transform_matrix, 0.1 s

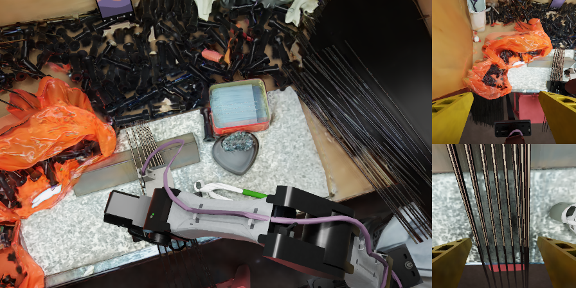R 251 23 21, 23 -2 -97, -6 -100 1, 94. L 276 336 324, 48 -2 -88, -2 -100 1, 94. Camera 51 -7 1048, 29 -10 -95, -34 -94 0
right matrix: 0.970 -0.058 0.235 0.251 -0.055 -0.998 -0.019 0.023 0.236 0.006 -0.972 0.021; gripper: 0.094
left matrix: 0.879 -0.018 0.477 0.276 -0.009 -1.000 -0.020 0.336 0.477 0.013 -0.879 0.324; gripper: 0.094

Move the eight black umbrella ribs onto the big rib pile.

right matrix: 0.971 -0.057 0.234 0.250 -0.054 -0.998 -0.021 0.023 0.235 0.008 -0.972 0.020; gripper: 0.088
